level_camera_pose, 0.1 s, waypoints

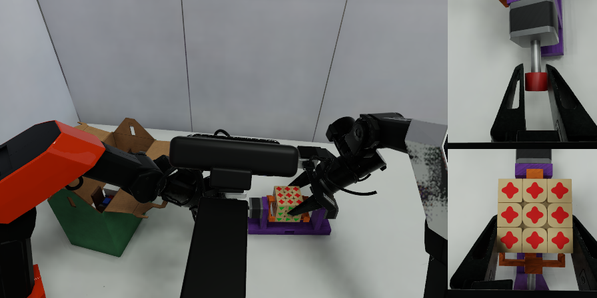R 152 492 433, -72 70 0, 0 0 100, 55. L 19 519 435, 68 69 25, -1 36 -93, 19. Camera 593, 0 63 78, 100 0 0
R538623358428570500500500600055 L505630359568569525499536407019

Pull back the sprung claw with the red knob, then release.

R538625358428569500500501600014 L503632358565572523497533406000
